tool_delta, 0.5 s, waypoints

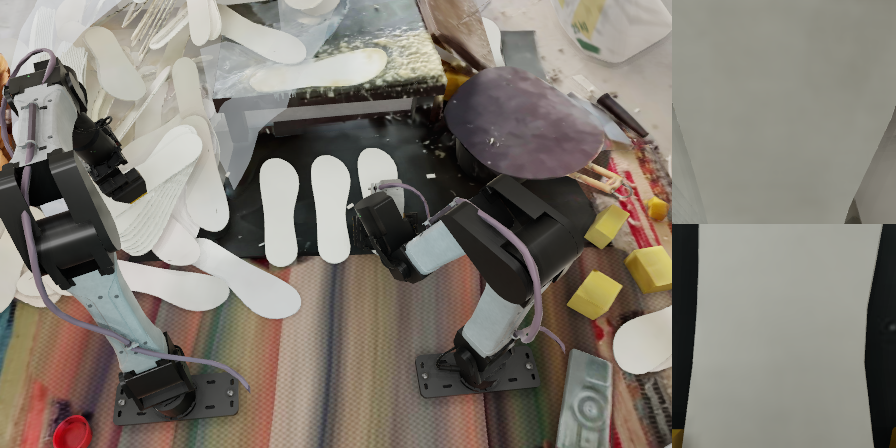R 86 880 521, -5 68 74, 100 -1 7, 66. L -391 757 551, 11 98 15, -60 -6 80, 91. Camera 893, -1 86 51, 100 1 0

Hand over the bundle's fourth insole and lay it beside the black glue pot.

R500500500500500500494 L506499533501501500501
